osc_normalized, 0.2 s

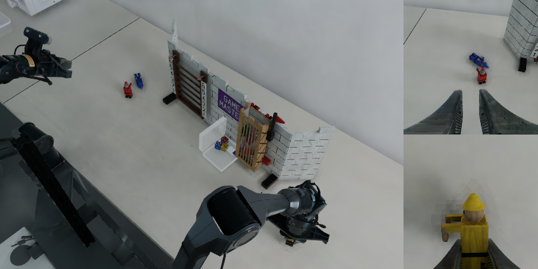R 333 -405 39, 1 0 -100, 36 -93 1, 19. L 185 351 290, 78 23 -58, 28 -96 0, 17. Camera -108 -512 1010, 43 43 -79, 70 -71 -1

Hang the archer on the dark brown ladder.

[-0.029, 0.251, -0.007, 0.004, -0.001, 0.437, 1.00, 0.000, 0.000, 0.000, 0.000, 0.000, 0.000, 0.64]
